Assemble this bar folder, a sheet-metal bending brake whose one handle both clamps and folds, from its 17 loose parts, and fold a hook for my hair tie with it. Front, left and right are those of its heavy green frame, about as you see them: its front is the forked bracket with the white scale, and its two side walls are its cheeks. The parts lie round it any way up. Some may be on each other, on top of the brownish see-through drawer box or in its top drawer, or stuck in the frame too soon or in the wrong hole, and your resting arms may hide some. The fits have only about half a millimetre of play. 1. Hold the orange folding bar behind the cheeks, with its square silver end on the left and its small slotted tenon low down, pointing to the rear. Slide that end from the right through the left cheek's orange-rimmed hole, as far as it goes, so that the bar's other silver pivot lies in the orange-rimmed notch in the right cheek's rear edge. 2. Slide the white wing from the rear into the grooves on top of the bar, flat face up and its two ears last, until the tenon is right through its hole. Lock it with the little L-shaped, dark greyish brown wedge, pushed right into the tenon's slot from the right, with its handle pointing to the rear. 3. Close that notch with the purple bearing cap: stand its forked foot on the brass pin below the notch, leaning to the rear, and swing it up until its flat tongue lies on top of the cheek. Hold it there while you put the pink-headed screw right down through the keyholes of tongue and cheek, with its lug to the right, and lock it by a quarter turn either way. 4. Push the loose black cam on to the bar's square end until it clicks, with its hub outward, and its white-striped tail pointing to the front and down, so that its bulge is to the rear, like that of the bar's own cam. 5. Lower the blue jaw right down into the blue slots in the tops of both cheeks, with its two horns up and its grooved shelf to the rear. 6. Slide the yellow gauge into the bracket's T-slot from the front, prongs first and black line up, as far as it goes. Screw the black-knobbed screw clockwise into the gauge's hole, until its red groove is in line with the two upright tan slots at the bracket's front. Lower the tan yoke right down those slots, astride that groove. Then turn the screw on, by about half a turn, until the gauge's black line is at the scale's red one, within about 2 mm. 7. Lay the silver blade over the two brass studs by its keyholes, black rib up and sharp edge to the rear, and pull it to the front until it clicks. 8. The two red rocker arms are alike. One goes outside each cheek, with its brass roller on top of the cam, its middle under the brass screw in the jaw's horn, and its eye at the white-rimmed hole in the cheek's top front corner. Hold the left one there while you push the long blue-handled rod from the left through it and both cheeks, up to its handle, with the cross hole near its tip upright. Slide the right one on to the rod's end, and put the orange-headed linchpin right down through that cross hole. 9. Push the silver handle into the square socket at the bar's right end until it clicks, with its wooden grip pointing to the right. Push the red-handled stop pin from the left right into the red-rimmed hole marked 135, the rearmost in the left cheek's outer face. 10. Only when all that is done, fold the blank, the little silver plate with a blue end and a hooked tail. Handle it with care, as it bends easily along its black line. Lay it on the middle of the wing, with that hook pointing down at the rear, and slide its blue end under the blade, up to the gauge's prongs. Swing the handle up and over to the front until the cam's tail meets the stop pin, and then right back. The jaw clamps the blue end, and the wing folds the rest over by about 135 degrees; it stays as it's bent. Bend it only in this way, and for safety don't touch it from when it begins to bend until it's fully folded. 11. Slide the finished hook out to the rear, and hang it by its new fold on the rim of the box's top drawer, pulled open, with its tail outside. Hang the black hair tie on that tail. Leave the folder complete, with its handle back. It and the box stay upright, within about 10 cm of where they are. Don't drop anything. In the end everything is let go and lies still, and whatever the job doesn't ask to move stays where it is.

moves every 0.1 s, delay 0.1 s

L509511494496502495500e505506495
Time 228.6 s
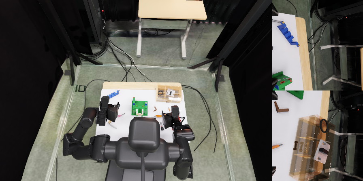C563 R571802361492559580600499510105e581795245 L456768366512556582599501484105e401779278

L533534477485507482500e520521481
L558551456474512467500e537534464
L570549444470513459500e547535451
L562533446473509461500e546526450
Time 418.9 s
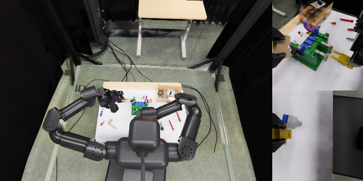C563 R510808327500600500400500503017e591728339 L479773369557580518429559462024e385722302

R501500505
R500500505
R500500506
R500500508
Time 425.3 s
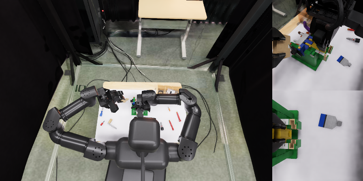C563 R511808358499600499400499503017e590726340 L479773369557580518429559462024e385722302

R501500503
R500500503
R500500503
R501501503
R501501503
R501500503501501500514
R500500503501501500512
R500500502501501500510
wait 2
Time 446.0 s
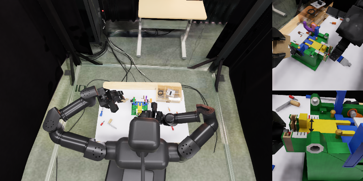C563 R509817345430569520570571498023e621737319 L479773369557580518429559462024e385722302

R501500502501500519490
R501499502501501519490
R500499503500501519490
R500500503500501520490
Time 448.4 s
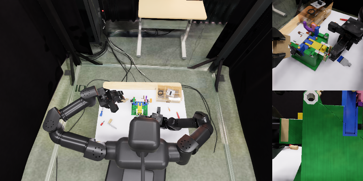C563 R509816347402500521500600501035e619754314 L479773369557580518429559462024e385722302

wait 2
R498501498500501492500
R497501497499501484500
R499496498500500482500
R500495500500500482500
R501495500500500482500
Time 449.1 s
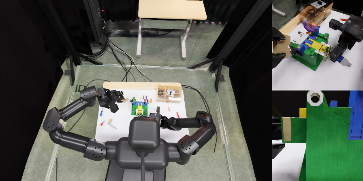C563 R508818346405523521523597499035e622749313 L479773369557580518429559462024e385722302

R500495500500500482500
R500495501501500482500
R500495500501500482500
R500496500500500482500
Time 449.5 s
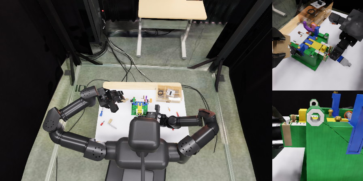C563 R509818346417552521553585498035e624742315 L479773369557580518429559462024e385722302

R499496499500500482500
R497495500500499482500
R496494500500499482500
R496494501501499482500
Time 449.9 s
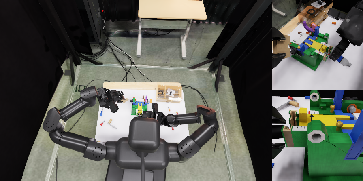C563 R510819345433571520572569496035e621737319 L479773369557580518429559462024e385722302

R496495499501499482500
R497496499500499482500
R497496499500499482500
R497496501500499482500
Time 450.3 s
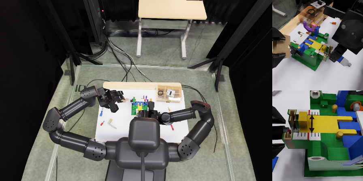C563 R511819345456587519589546496035e613733327 L479773369557580518429559462024e385722302

R496496500500499482500
R497497502501499482500
R497497502501499482500
R497498502500500481500
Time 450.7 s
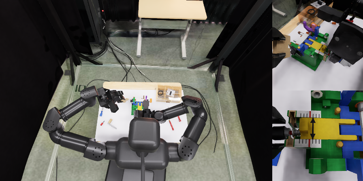C563 R511818345481597518598520496035e600730335 L479773369557580518429559462024e385722302

R497497502500500481500
R496497502501499490464
R496498502501499498464
R499500501500500500475
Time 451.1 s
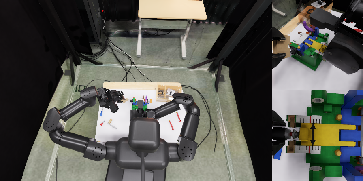C563 R510818345501598518600500497024e588727340 L479773369557580518429559462024e385722302

R499500501500500500477
R499500501501500500477
R500500501501500501477
R499500502501500509490
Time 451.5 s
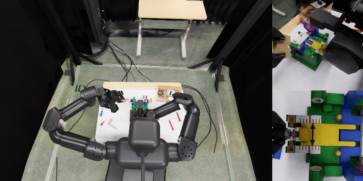C563 R510818345501598518600500497023e590728340 L479773369557580518429559462024e385722302

R498499502500500517490
R498499502501500520490
R498499502501501520490
R499499502501501521490
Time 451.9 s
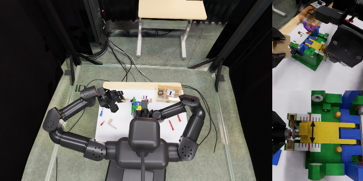C563 R510818345480596518598521497023e600729336 L479773369557580518429559462024e385722302

R499499502501501521490
R500499502501501520490
R500499502501501519490
R500499502501500520490
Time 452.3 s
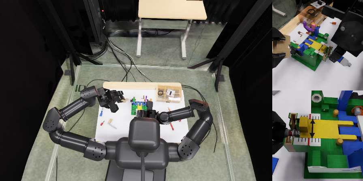C563 R509818345450584520586551497023e614734326 L479773369557580518429559462024e385722302

R500499502501500520490
R500499503501501519490
R500499503501501519490
R501499503501501520490
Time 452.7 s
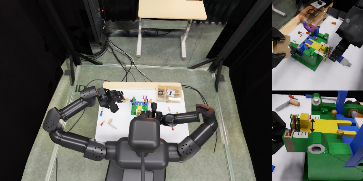C563 R508817345431569520570571498023e621737319 L479773369557580518429559462024e385722302

R501499503501501520490
R501499503501501519490
R501499503501500519490
R501499503501500519490
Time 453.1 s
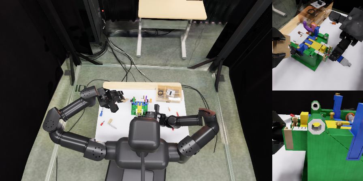C563 R508817345414546521547588499023e624742314 L479773369557580518429559462024e385722302

R501499503501501519490
R500499503501501519490
R500499503501501520490
R500500503501500520490
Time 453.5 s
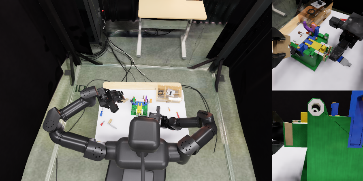C563 R508816345404520521521598499023e623748313 L479773369557580518429559462024e385722302

R500500503501500519490
R500500503501501511490
R500501503500501503490
R500500502500501500514
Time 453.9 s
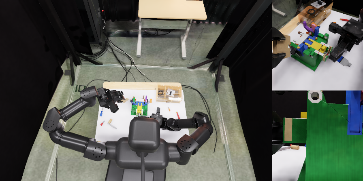C563 R508816346402500521500600500023e619755314 L479773369557580518429559462024e385722302

R500499502500500500513
R500499502500500500512
hold
hold
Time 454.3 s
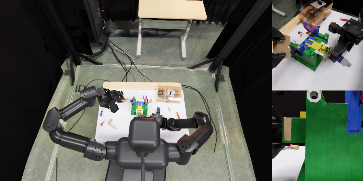C563 R508816346402500521500600500035e619754314 L479773369557580518429559462024e385722302

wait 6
R499500501500501492500
R497501501500502484500
R499497500500501482500
R500496498499500482500
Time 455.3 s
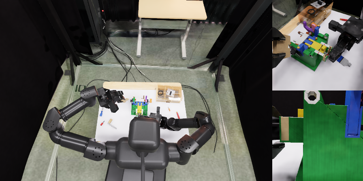C563 R508817347404516523516599499035e621751313 L479773369557580518429559462024e385722302

R501496500500500482500
R500496500500500482500
R500497499500500481500
R500496499500500482500
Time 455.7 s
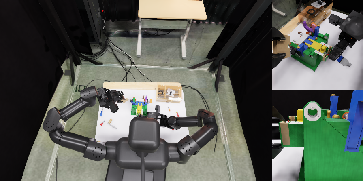C563 R508818346414546522547588498035e623743314 L479773369557580518429559462024e385722302

R499496499500500482500
R499497499500500482500
R497495498499499482500
R498496499499499482500
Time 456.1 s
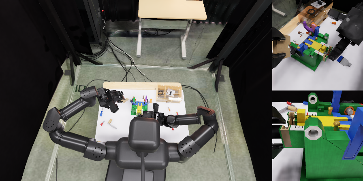C563 R509819346431569521570572495035e621738319 L479773369557580518429559462024e385722302

R497495500500499482500
R497496499500499482500
R496496499500499482500
R497497499500499482500
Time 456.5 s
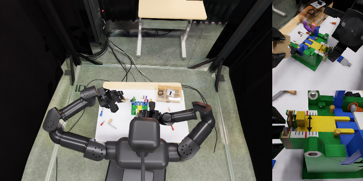C563 R510818346450584520585552495035e615735325 L479773369557580518429559462024e385722302

R497497499500499482500
R497497499500499481500
R497497501500499481500
R497498502500499482500
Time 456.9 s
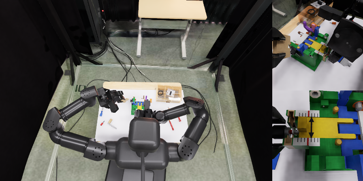C563 R510818345475595518596526494035e603731334 L479773369557580518429559462024e385722302

R498498502500499482500
R498499501500499481500
R497499502501500489464
R496499502501500498464
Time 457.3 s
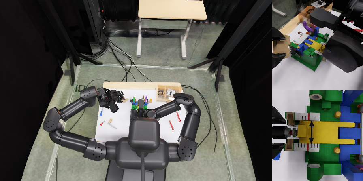C563 R509818346501598518600500495025e589728340 L479773369557580518429559462024e385722302

R501500501500500500475
R500500501500500500477
R500500501500500500477
R500500501500500500477
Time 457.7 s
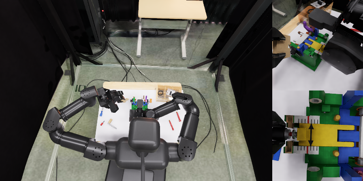C563 R510818346501598518600500495023e588728340 L479773369557580518429559462024e385722302

R500499501501500509490
R499499501501501517490
R499499501501501520490
R499499501501500520490
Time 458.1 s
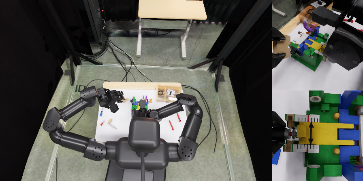C563 R509818346487597518599514495023e595729338 L479773369557580518429559462024e385722302

R499500501501500520490
R499500502501501520490
R499499502501501520490
R500499501501501520490
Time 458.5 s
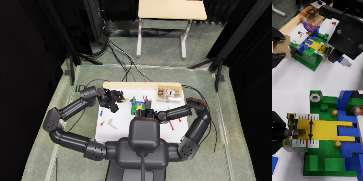C563 R508818346460589519591542496023e609732330 L479773369557580518429559462024e385722302

R500499501501501520490
R501500501501501520490
R501499501501500520490
R500499501501500519490
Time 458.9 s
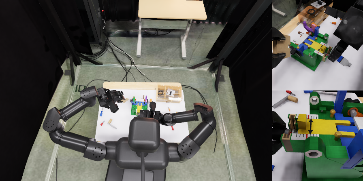C563 R508817346433571521572569497023e619737321 L479773369557580518429559462024e385722302

R500500502501501519490
R500500502501501520490
R501500501501501520490
R501500501501500519490
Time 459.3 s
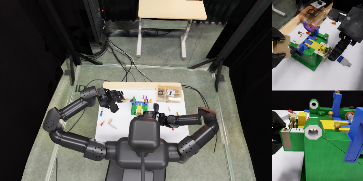C563 R508817346418552522553585497023e623741315 L479773369557580518429559462024e385722302

R501500501501500519490
R501500501501501519490
R500500501501501519490
R500500501501500519490
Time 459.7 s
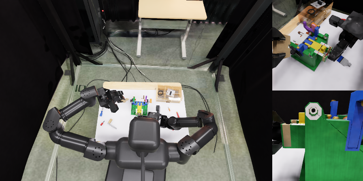C563 R508816346405523522524597499023e623748313 L479773369557580518429559462024e385722302

R500500501501500519490
R500500502501501519490
R500500502501501511490
R500501502500500503490
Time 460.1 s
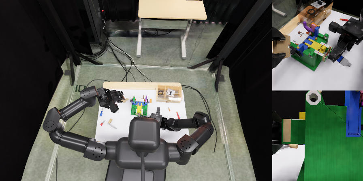C563 R508816346403502523502600500023e619754314 L479773369557580518429559462024e385722302

R500500501500500501514
R500500501500500500513
R500500501501501500512
hold
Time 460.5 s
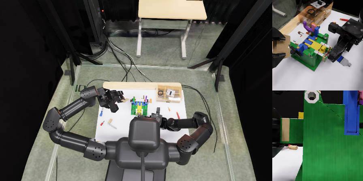C563 R508816347403500523500600500033e619755314 L479773369557580518429559462024e385722302

hold
R499500498
hold
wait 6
R509500498
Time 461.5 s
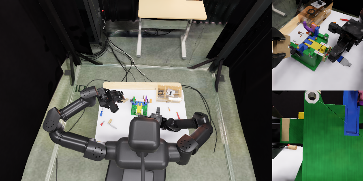C563 R508816347403500523500600501035e619755313 L479773369557580518429559462024e385722302

R516500496
R519501496
R511501498
R509500499
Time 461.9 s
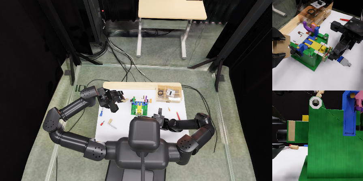C563 R512816345403500523500600501035e621754311 L478773369557580518429559462024e385722302

R510500499
R511501499
R509501499
R508500499
